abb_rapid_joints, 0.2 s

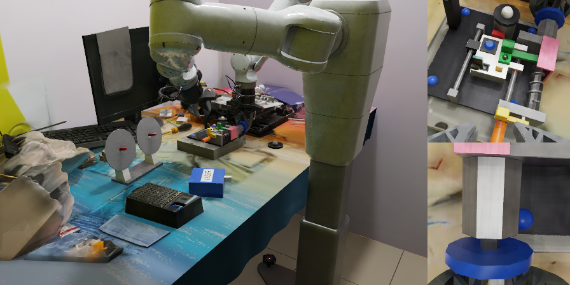R joints -151 65 117 -107 74 29 22, 365 -148 54, 1 4 -100, 100 -2 1, 11. L joints -17 -36 32 -108 -73 30 -29, 398 62 154, 8 -59 -80, -96 -25 9, 22. Camera -335 999 522, 55 -75 -36, -81 -59 -1
T_ROB_R: MoveAbsJ [-150.6,65.0,117.4,-107.5,73.8,28.9,21.7], vmax, fine, tool0;
T_ROB_R: g_MoveTo 11.0;
T_ROB_L: MoveAbsJ [-17.0,-36.1,32.0,-107.7,-73.0,29.8,-29.0], vmax, fine, tool0;
T_ROB_L: g_MoveTo 22.4;

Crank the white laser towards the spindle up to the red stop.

T_ROB_R: MoveAbsJ [-150.4,64.4,117.3,-109.2,74.3,29.5,20.8], vmax, fine, tool0;
T_ROB_R: g_MoveTo 7.6;
T_ROB_L: g_MoveTo 22.3;
